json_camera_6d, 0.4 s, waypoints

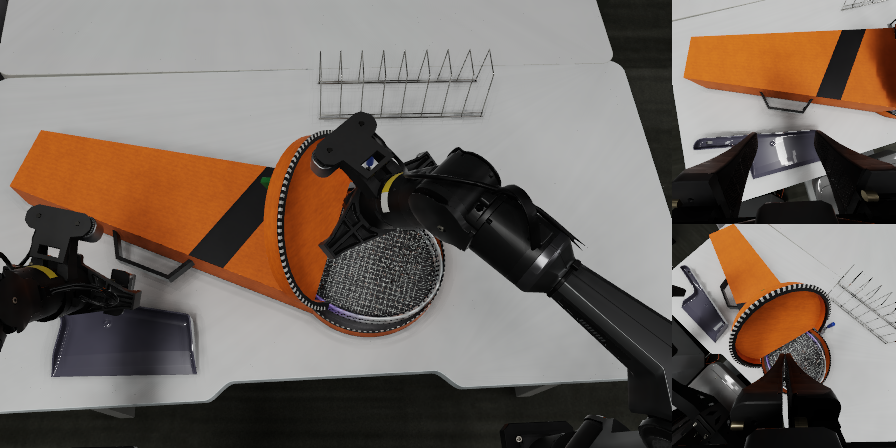R 21 -21 713, -36 4 93, 71 -63 31, 0. L -310 69 772, 7 -7 99, 98 20 -6, 72. Camera 908, 2 -40 -92
{"right": {"position": [0.021, -0.021, 0.713], "rotation": [-0.602, -0.773, -0.202, 0.710, -0.634, 0.306], "gripper": 0.000}, "left": {"position": [-0.310, 0.069, 0.772], "rotation": [0.191, -0.978, -0.080, 0.979, 0.196, -0.060], "gripper": 0.072}}

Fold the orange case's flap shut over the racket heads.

{"right": {"position": [-0.051, -0.045, 0.709], "rotation": [-0.571, -0.769, -0.287, 0.713, -0.638, 0.291], "gripper": 0.000}, "left": {"position": [-0.310, 0.069, 0.772], "rotation": [0.193, -0.978, -0.079, 0.978, 0.198, -0.060], "gripper": 0.072}}
